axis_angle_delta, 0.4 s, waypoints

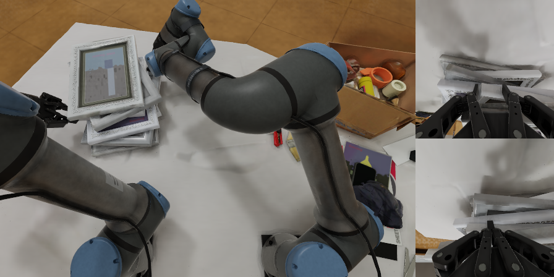R 693 253 108, -8 61 -79, -99 -13 0, 0. L 461 509 108, 26 -50 -83, 88 47 0, 51. Camera 79 -5 754, 42 1 -91, 2 -100 0

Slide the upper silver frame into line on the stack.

right position: 1.8 0.8 0.0; rotation: 0.01 0.07 1.00 5.5
left position: -0.4 -1.7 0.1; rotation: -0.02 0.00 1.00 5.1; gripper: 5.0
